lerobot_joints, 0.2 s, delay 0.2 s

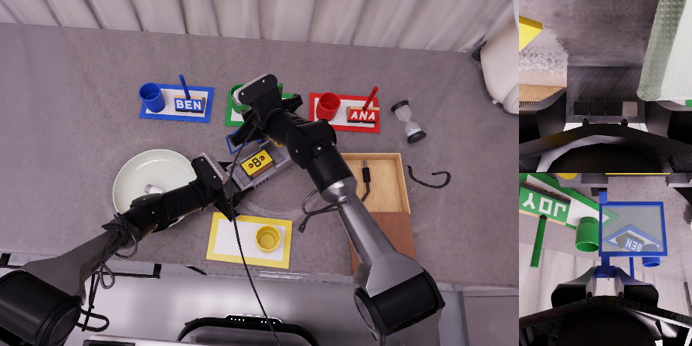R joints 27 123 -114 17 38 -20, 521 8 149, 60 47 -65, -62 78 -1, 22. L joints -21 111 -56 63 -30 -43, 410 32 32, 54 -68 -50, 78 62 0, 70. Camera 152 -26 762, 35 1 -94, 5 -100 1
{"right_j1.pos": 27.4, "right_j2.pos": 122.5, "right_j3.pos": -114.1, "right_j4.pos": 16.5, "right_j5.pos": 37.8, "right_j6.pos": -20.4, "right_grip.pos": 26, "left_j1.pos": -21.2, "left_j2.pos": 111.2, "left_j3.pos": -56.3, "left_j4.pos": 62.8, "left_j5.pos": -30.2, "left_j6.pos": -43.3, "left_grip.pos": 82}

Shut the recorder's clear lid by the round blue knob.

{"right_j1.pos": 25.7, "right_j2.pos": 111.5, "right_j3.pos": -95.0, "right_j4.pos": 21.6, "right_j5.pos": 32.4, "right_j6.pos": -27.2, "right_grip.pos": 0, "left_j1.pos": -21.2, "left_j2.pos": 111.2, "left_j3.pos": -56.3, "left_j4.pos": 62.7, "left_j5.pos": -30.1, "left_j6.pos": -43.3, "left_grip.pos": 34}
